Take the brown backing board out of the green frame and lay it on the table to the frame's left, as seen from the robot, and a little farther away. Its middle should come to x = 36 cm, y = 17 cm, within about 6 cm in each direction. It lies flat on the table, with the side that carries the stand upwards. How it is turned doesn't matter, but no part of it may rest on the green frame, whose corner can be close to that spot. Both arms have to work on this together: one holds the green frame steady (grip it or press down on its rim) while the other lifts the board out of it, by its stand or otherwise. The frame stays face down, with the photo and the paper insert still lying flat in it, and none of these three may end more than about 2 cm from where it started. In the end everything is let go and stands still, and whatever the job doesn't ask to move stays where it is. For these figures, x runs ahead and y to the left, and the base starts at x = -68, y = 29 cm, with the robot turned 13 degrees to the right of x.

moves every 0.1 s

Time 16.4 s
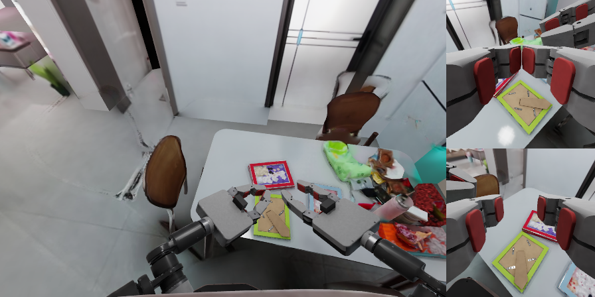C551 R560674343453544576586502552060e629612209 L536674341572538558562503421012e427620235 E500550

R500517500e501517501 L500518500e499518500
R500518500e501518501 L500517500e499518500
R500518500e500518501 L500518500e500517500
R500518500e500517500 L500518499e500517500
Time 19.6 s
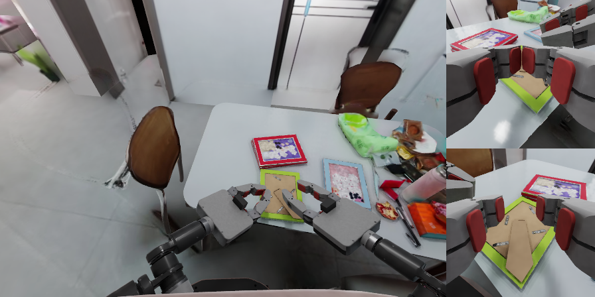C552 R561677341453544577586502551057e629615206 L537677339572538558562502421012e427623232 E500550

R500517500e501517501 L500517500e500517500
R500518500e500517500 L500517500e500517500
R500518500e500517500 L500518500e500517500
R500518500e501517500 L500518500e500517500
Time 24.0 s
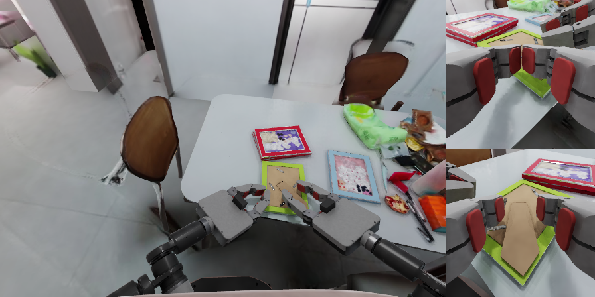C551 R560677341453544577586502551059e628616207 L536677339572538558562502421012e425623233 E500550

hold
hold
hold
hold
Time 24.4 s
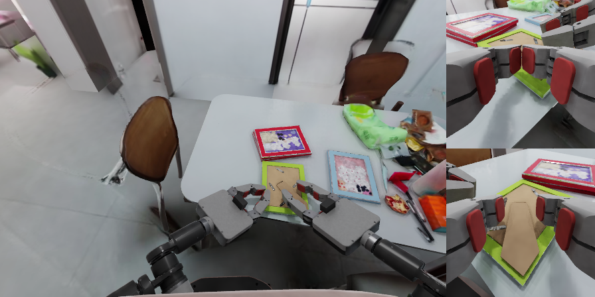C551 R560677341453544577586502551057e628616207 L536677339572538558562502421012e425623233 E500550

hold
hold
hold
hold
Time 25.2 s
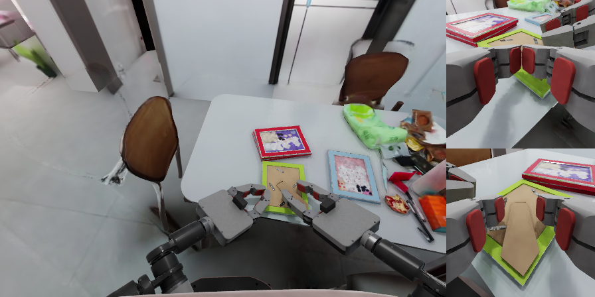C551 R560677341453544577586502551057e628616207 L536677339572538558562502421012e425623233 E500550

hold
hold
hold
hold
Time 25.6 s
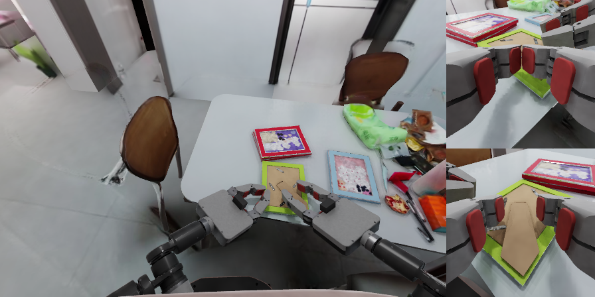C551 R560677341453544577586502551057e628616207 L536677339572538558562502421012e425623233 E500550

hold
hold
hold
hold
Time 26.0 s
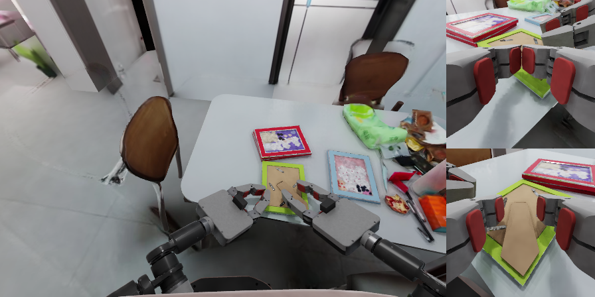C551 R560677341453544577586502551057e628616207 L536677339572538558562502421012e425623233 E500550

hold
hold
hold
hold
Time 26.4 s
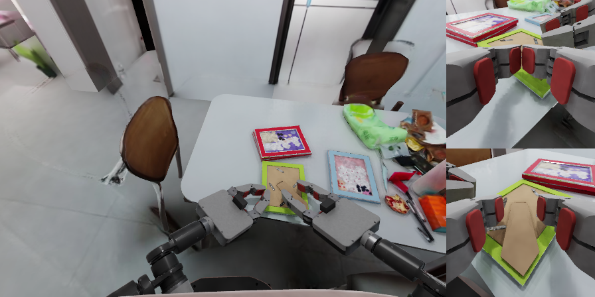C551 R560677341453544577586502551058e628616207 L536677339572538558562502421012e425623233 E500550

hold
hold
hold
hold
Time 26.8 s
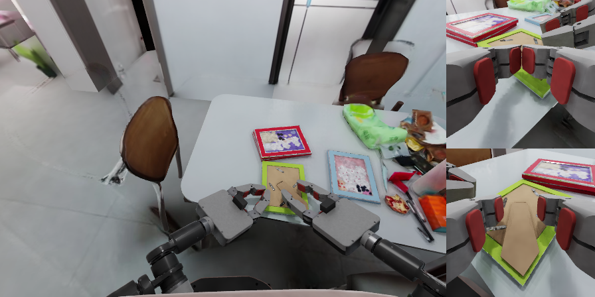C551 R560677341453544577586502551059e628616207 L536677339572538558562502421012e425623233 E500550

hold
hold
hold
hold
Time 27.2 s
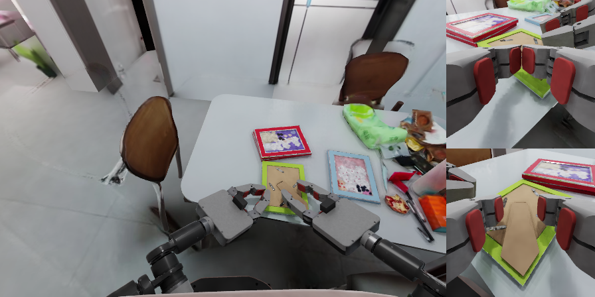C551 R560677341453544577586502551059e628616207 L536677339572538558562502421012e425623233 E500550

hold
hold
hold
hold
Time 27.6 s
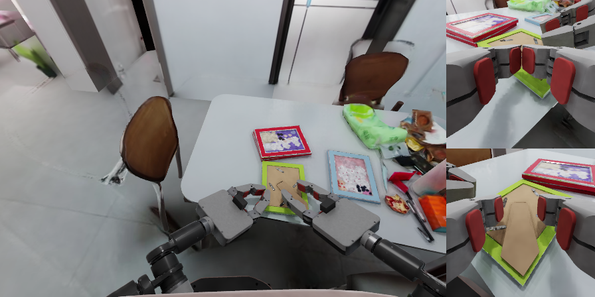C551 R560677341453544577586502551060e628616207 L536677339572538558562502421012e425623233 E500550

hold
hold
hold
hold
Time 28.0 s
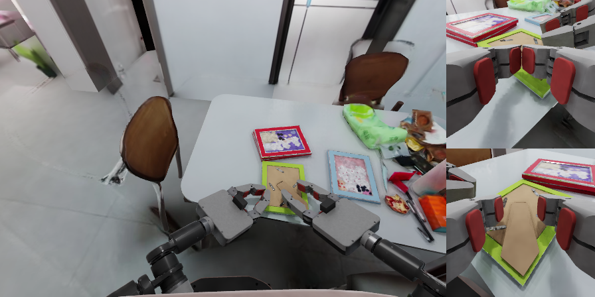C551 R560677341453544577586502551060e628616207 L536677339572538558562502421012e425623233 E500550

hold
hold
hold
hold
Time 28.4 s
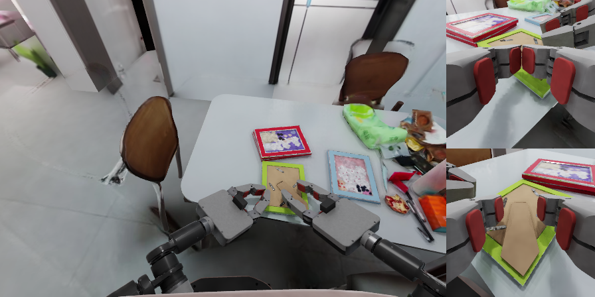C551 R560677341453544577586502551060e628616207 L536677339572538558562502421012e425623233 E500550

hold
hold
hold
hold
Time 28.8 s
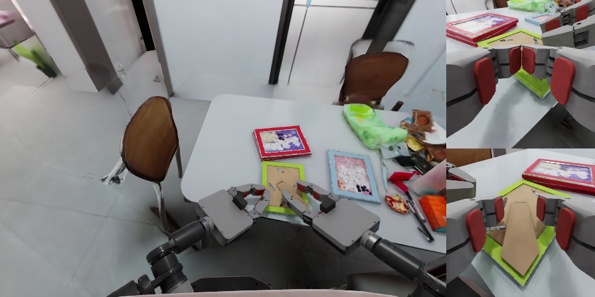C551 R560677341453544577586502551059e628616207 L536677339572538558562502421012e425623233 E500550

hold
hold
hold
hold
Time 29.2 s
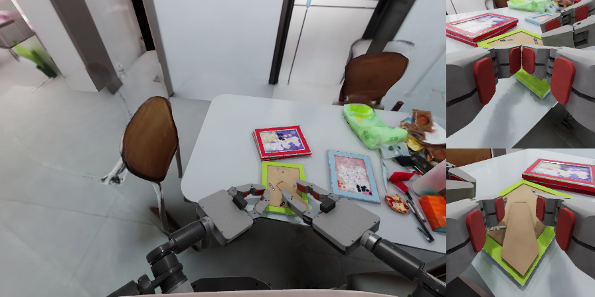C551 R560677341453544577586502551059e628616207 L536677339572538558562502421012e425623233 E500550

hold
hold
hold
hold
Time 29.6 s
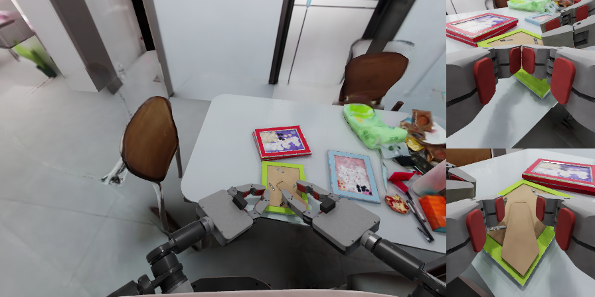C551 R560677341453544577586502551058e628616207 L536677339572538558562502421012e425623233 E500550

hold
hold
hold
hold
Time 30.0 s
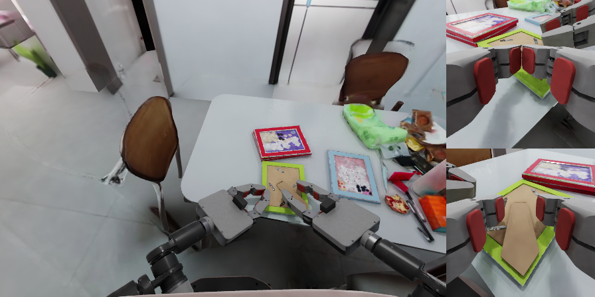C551 R560677341453544577586502551058e628616207 L536677339572538558562502421012e425623233 E500550

hold
hold
hold
hold
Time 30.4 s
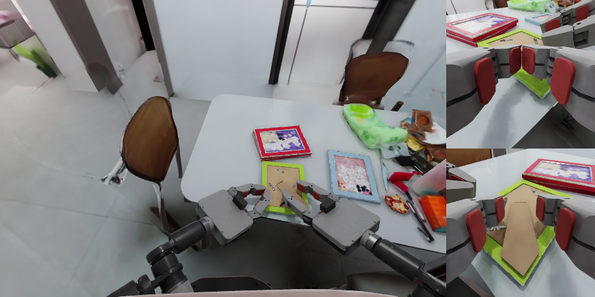C551 R560677341453544577586502551057e628616207 L536677339572538558562502421012e425623233 E500550

hold
hold
hold
hold
